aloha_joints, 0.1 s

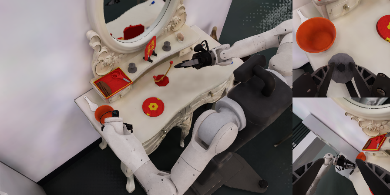R joints -13 -21 -17 -121 121 -7 30, 358 6 410, 32 94 9, 59 -12 -80, 74. L joints 105 -31 -107 -102 -9 50 -60, 382 391 197, 37 -27 -89, -58 -82 0, 35. Camera -124 614 1357, 41 -33 -85, -63 -77 0
[1.830, -0.549, -1.859, -1.774, -0.150, 0.881, -1.043, 0.43, -0.230, -0.367, -0.304, -2.111, 2.107, -0.114, 0.525, 0.90]

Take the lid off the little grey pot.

[1.820, -0.550, -1.847, -1.767, -0.149, 0.878, -1.040, 0.00, -0.230, -0.367, -0.304, -2.111, 2.107, -0.114, 0.525, 0.91]
